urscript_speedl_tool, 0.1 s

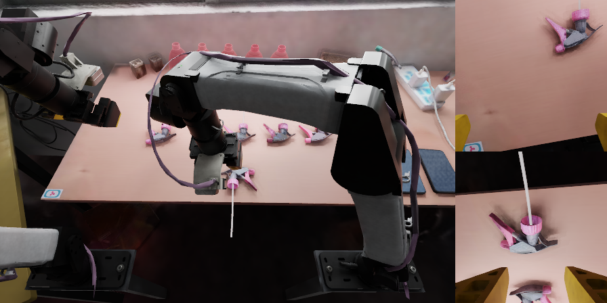R -11 442 282, 20 98 4, -97 20 10, 43. L -313 378 371, 7 93 36, 98 0 -19, 94. Camera 558, 0 81 59, 100 0 0

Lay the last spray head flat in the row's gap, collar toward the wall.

speedl(in_tool([0.000, 0.000, 0.000, 0.00, 0.00, 0.00]), a=5) # right
rq_move(139) # right
speedl(in_tool([0.003, -0.003, 0.004, 0.00, 0.00, 0.00]), a=5) # left
rq_move(0) # left
